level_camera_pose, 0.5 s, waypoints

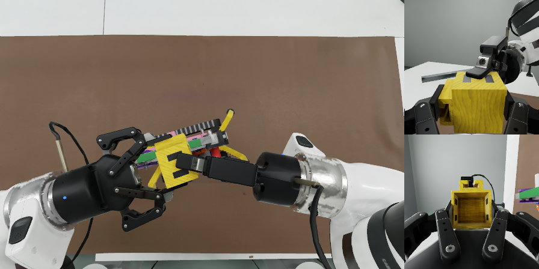R -25 318 -4, -98 1 19, 1 100 -1, 57. L -37 309 -2, 94 -1 34, 34 0 -94, 68. Camera 748, 0 99 11, 100 0 0
R494580249402501519501600499057 L491577249594499534534500406068

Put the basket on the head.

R494579249402500518500600500017 L491577249594500533533499406083
